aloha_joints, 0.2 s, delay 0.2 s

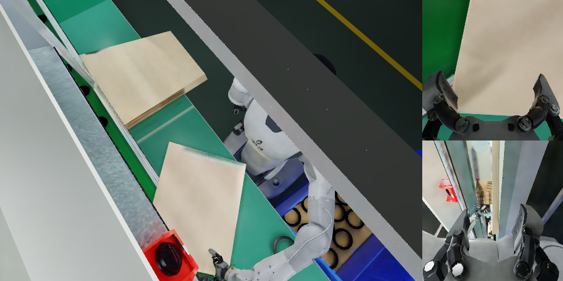R joints -162 -52 48 -114 -42 -40 -79, 67 -170 21, 100 -2 1, 1 1 -100, 71. L joints -1 -52 29 -49 -30 -33 -41, 616 271 79, 35 -52 -78, -53 -80 29, 125. Camera 462 89 1239, -19 -24 -95, -78 63 0
[-0.019, -0.909, 0.502, -0.854, -0.526, -0.579, -0.724, 0.99, -2.819, -0.904, 0.840, -1.984, -0.728, -0.696, -1.376, 0.56]

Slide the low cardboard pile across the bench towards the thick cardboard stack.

[0.112, -1.042, 0.448, -0.558, -0.520, -0.732, -0.710, 1.00, -2.819, -0.904, 0.840, -1.984, -0.728, -0.696, -1.376, 0.55]
